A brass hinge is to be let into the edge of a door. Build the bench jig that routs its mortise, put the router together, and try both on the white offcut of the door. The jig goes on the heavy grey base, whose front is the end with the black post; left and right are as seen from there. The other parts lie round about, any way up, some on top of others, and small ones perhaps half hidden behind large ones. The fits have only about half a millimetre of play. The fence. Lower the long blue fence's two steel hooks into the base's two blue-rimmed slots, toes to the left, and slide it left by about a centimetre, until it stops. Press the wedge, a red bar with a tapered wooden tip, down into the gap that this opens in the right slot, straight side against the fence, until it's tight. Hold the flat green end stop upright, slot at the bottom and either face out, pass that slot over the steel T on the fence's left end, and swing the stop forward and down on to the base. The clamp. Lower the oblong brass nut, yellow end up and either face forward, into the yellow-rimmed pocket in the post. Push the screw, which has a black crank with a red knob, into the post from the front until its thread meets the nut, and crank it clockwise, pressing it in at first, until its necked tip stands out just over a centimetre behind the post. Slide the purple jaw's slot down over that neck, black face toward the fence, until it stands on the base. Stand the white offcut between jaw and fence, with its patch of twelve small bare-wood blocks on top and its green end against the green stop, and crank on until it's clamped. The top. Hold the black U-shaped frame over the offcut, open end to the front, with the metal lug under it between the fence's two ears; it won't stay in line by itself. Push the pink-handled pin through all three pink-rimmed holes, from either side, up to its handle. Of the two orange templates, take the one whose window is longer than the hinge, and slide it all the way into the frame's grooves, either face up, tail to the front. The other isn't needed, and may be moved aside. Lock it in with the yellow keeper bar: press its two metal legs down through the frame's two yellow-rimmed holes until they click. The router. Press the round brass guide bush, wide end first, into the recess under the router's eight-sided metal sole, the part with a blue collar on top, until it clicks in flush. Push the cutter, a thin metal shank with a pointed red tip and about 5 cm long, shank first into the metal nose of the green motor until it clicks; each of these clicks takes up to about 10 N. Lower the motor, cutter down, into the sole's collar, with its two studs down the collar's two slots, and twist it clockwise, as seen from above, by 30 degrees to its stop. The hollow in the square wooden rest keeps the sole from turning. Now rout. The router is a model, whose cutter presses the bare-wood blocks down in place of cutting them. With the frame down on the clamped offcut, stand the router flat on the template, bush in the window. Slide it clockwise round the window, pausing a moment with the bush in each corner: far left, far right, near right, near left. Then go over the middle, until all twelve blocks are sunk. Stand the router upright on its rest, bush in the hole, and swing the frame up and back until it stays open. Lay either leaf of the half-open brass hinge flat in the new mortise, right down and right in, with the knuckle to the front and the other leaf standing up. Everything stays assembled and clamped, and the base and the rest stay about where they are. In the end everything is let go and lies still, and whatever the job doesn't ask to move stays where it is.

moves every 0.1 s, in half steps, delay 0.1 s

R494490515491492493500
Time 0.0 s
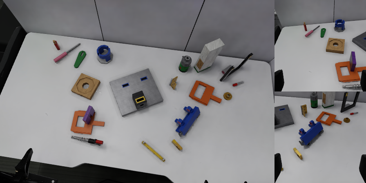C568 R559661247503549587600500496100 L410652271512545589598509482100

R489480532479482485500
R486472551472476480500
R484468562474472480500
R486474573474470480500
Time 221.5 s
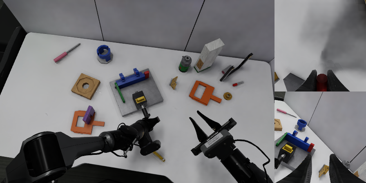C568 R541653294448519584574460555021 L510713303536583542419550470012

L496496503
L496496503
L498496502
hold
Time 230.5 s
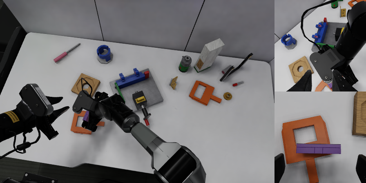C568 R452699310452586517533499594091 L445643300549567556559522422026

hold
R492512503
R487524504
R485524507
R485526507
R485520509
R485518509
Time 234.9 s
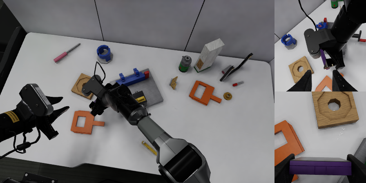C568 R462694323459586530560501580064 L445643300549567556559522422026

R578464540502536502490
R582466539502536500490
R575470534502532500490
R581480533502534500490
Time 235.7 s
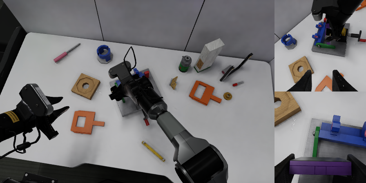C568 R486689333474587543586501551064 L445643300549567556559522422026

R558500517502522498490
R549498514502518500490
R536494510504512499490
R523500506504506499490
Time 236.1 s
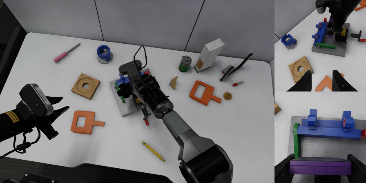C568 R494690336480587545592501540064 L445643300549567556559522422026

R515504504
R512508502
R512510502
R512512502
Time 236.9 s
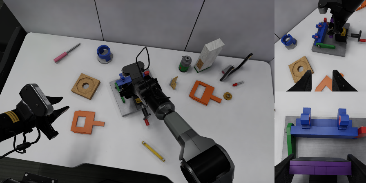C568 R495693336480586547593501538064 L445643300549567556559522422026

R510506500
R510506500
R510506500
R510504500
R506502501
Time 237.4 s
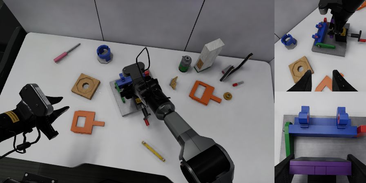C568 R496694336481586547593500538064 L445643300549567556559522422026

hold
hold
hold
R502502498
R502508498498502500490
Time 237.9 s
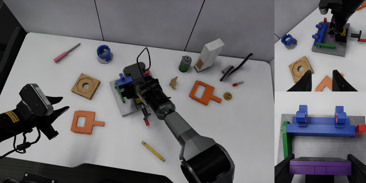C568 R496694336481586547593499538064 L445643300549567556559522422026

R502506498
hold
hold
hold
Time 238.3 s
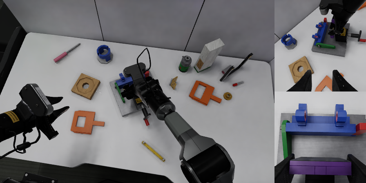C568 R497695336482586547593500537064 L445643300549567556559522422026

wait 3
R500504500
R500506500
R500506500
R500508500
R500506500
R500510500
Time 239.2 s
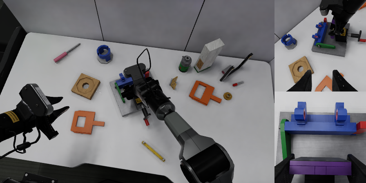C568 R497696336482587546593500537064 L445643300549567556559522422026

R498512500
R498516500
R498518500
R500518500
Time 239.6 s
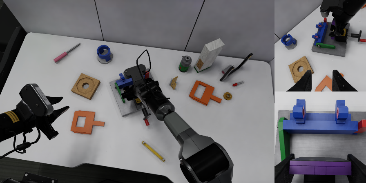C568 R497698336482587546593500537064 L445643300549567556559522422026

R498518500
R498516500
R500516500
R498516500
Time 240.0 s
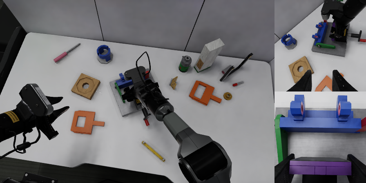C568 R497701336482587546593500537064 L445643300549567556559522422026

R498516500
R500518500
R500516500
R500512500
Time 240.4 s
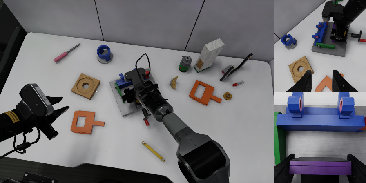C568 R497704336482587546593500537064 L445643300549567556559522422026

R498508500
R500504500
hold
hold
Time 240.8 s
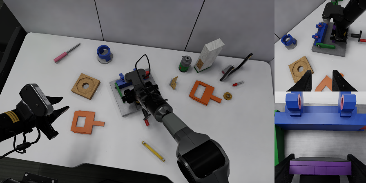C568 R497705336482587547593500537064 L445643300549567556559522422026

hold
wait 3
R500500500
R500498500500500502514
R500500500500500500509
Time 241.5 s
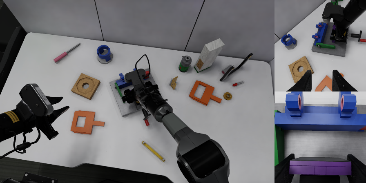C568 R497705336482586547593500537064 L445643300549567556559522422026

R500500500500500500506
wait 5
R503482491
R505468483
R509456480
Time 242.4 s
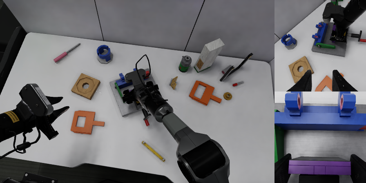C568 R497704335482586547593500537072 L445643300549567556559522422026

R513450480502500500500
R526432500510498498526
R538418520517496495526
R553408540523498492514
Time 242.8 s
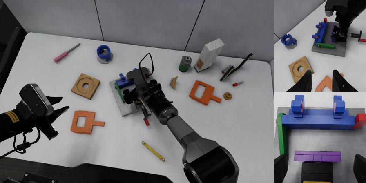C568 R499696334481585549593499537090 L445643300549567556559522422026

R564404552529500489500
R567420560529504491500
R566438564528506495500
R562452565528508497500
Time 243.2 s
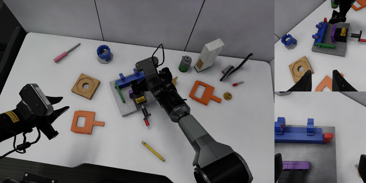C568 R509684342486579560593490535097 L445643300549567556559522422026

R562458567529510501500
R562460567529510501500
R564462566529510503500
R565466562529508503500
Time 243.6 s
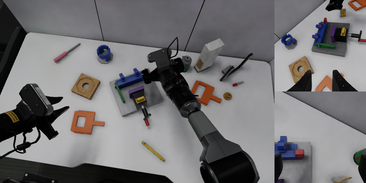C568 R520678352490569571595486528097 L445643300549567556559522422026

R565468560529506503500
R567470558527506504500
R568472553527504504500
R569470549527504504500
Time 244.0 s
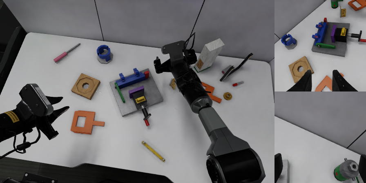C568 R532674361492558581596484521097 L445643300549567556559522422026

R571468547527502504500
R572468543527500506500
R573470538527496506500
R575470536527494506500
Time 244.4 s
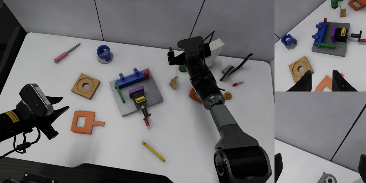C568 R544669368493545589597484516097 L445643300549567556559522422026

R577478524524490508500
R580484515521486507500
R579484509522484509500
R576496493516478511500
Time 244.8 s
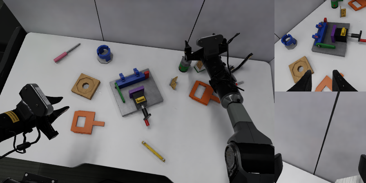C568 R559666372488532594597485518097 L445643300549567556559522422026

R572506480510474512500
R570512472506472513500
R560526459500472514500
R549532455496474515500
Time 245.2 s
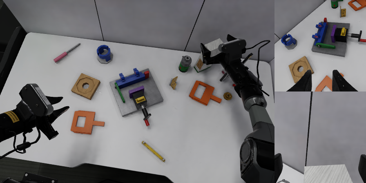C568 R572667369474525593595490529097 L445643300549567556559522422026

R539532457494476513500
R525528465494480511500
R508530487495486507500
R496528503499492504500
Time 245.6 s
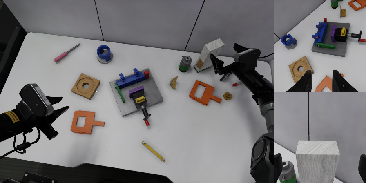C568 R580672363462525589592498540097 L445643300549567556559522422026

R490526512
R490522512
R490516514502496502500
R490510514
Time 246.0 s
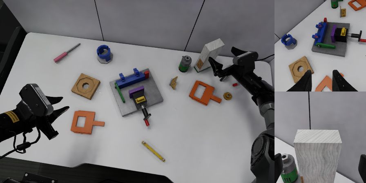C568 R580677363460527588591500542097 L445643300549567556559522422026

R490508512
R490510512
R490510512
R491504510
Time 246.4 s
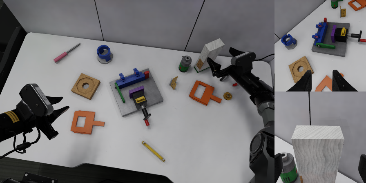C568 R579680365459526587590501543097 L445643300549567556559522422026

R493498507
R495494507
R495492507
R495494505
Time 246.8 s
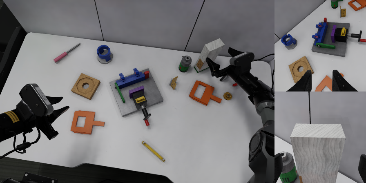C568 R579681365459526587590500543097 L445643300549567556559522422026

R496498501
hold
hold
hold
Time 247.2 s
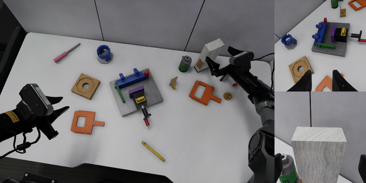C568 R578680366458525587590500543097 L445643300549567556559522422026

hold
R492506513
R486508525
R488508524
R490506524
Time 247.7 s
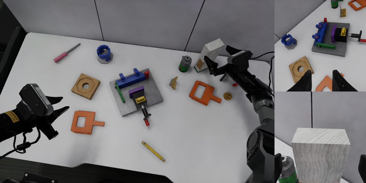C568 R576681368457524587590499544097 L445643300549567556559522422026

R496506523
R498506523
R497506521
R500506514496502501500
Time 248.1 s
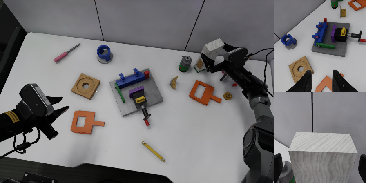C568 R574682371457524587590499545097 L445643300549567556559522422026

R500506512
R498506514
R498506512
R500506510
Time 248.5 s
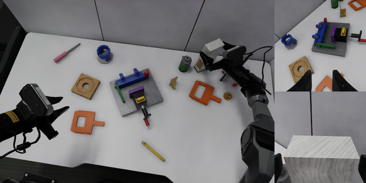C568 R573682373457524587590501544097 L445643300549567556559522422026

R501506508
R503504506
R505504503
R504504501
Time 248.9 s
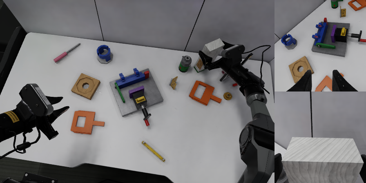C568 R573683374457524587590501545097 L445643300549567556559522422026

R504502501
R504504501
R504502501
hold
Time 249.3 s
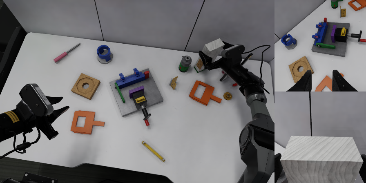C568 R573683374457525587590501544097 L445643300549567556559522422026

hold
R500498500500500500460
R500498500500500500460
R500498500502500500460
